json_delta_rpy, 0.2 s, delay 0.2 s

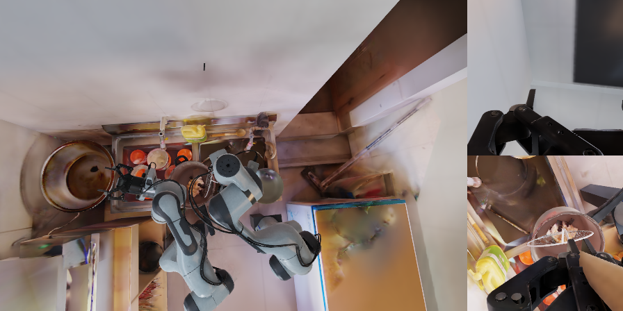R 322 -9 609, -6 3 -100, -88 46 7, 11. L 379 492 665, 29 91 28, -96 28 7, 87. Camera 267 -11 1568, 16 -5 -99, -11 -99 3

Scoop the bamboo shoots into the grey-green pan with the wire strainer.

{"right": {"position": {"x": 3.1, "y": 7.2, "z": -2.6}, "rotation": {"roll": 0.0, "pitch": -0.1, "yaw": 2.3}, "grip": 0.00}, "left": {"position": {"x": -10.2, "y": 16.8, "z": -0.2}, "rotation": {"roll": -0.3, "pitch": -0.3, "yaw": 2.5}}}
